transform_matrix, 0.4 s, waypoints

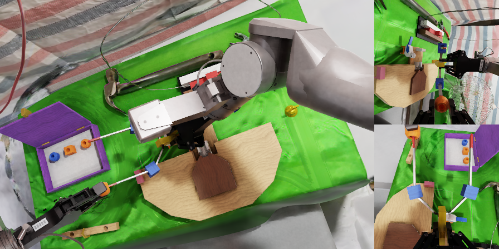R 387 25 137, -7 69 -72, 99 11 0, 11. L 326 162 212, 31 -81 -50, 16 -48 86, 22. Camera 278 -105 713, 21 16 -96, -29 -93 -22
right matrix: -0.079 0.994 -0.072 0.387 0.719 0.107 0.686 0.025 0.690 0.002 -0.724 0.137; gripper: 0.011
left matrix: 0.938 0.160 0.308 0.326 0.347 -0.477 -0.808 0.162 0.018 0.864 -0.502 0.212; gripper: 0.022

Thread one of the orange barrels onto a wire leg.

right matrix: -0.078 0.994 -0.072 0.387 0.719 0.106 0.687 0.025 0.690 0.002 -0.724 0.137; gripper: 0.000
left matrix: 0.938 0.159 0.309 0.327 0.347 -0.476 -0.808 0.153 0.018 0.865 -0.501 0.208; gripper: 0.000
